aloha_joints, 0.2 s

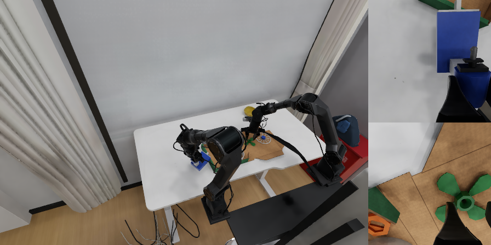R joints 26 128 -80 1 45 48, 348 -106 41, -2 0 -100, -34 -94 1, 38. L joints 21 81 -36 -24 47 99, 221 320 154, 13 -27 -95, -88 -48 2, 34. Camera -323 530 961, 70 -20 -69, -28 -96 -1
[0.367, 1.411, -0.620, -0.422, 0.828, 1.728, 0.34, 0.456, 2.238, -1.392, 0.013, 0.781, 0.841, 0.38]

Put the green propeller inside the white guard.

[0.367, 1.411, -0.620, -0.422, 0.828, 1.728, 0.20, 0.462, 2.273, -1.395, -0.003, 0.759, 0.858, 0.39]
